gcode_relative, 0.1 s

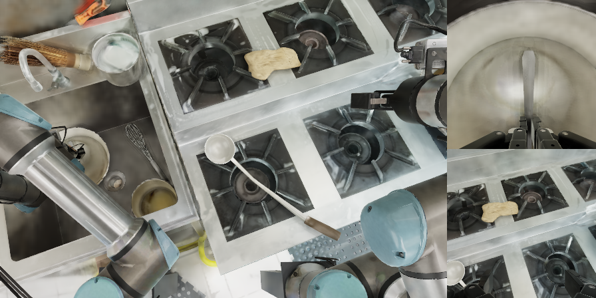R 376 -323 772, 50 1 -86, 1 -100 0, 88. L 498 583 69, 12 5 -99, 40 -92 0, 9. Camera 75 -3 1318, 35 -2 -94, -3 -100 1

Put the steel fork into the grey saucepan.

T2 G91 G1 X-0.3 Y-0.6 Z-6.8 A0.0 B0.0 C0.0 S0.4
